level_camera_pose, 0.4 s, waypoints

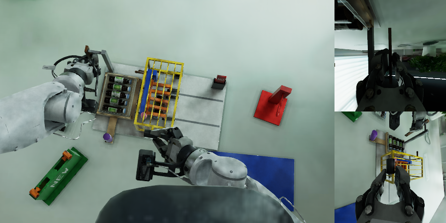R -26 884 152, -62 58 52, 14 -57 81, 21. L -222 934 385, 14 67 73, -98 2 18, 7. Camera 1028, 0 97 24, 100 0 0
R493721288438558552514443581021 L445734346514567573402502518007

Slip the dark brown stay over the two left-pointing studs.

R493721288438558552514443581007 L442734347512567573401500517000
